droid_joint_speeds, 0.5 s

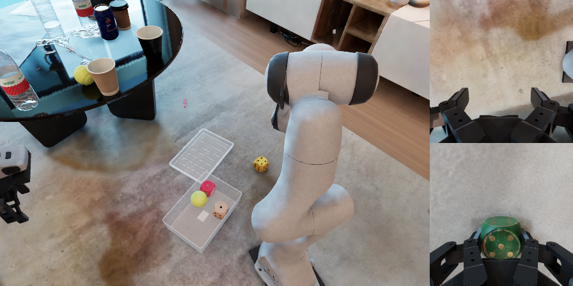R joints -8 16 -31 -148 25 161 -65, 309 -633 33, -1 0 -100, -67 -74 1, 46. L joints 0 -41 -1 -154 -1 112 46, 326 322 306, -1 0 -100, -100 2 1, 85. Camera -200 -7 973, 60 -26 -76, -40 -92 0

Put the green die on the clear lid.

[0.14, -0.17, -0.19, -0.04, -0.30, -0.10, 0.23, 0.92, 0.00, 0.00, 0.00, 0.00, 0.00, 0.00, 0.00, 0.00]
